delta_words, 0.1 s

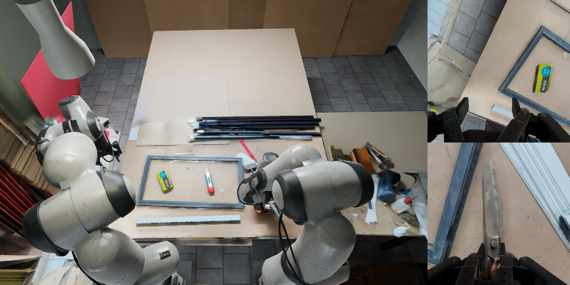R 195 1172 465, -1 100 0, 96 1 29, 26. L -482 955 528, 8 98 -16, 90 0 44, 69. Camera 1205, -2 83 55, 100 2 0

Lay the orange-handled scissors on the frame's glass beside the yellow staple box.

R right 1 up 17 away 1 tipaway 0 close 26 L close 1
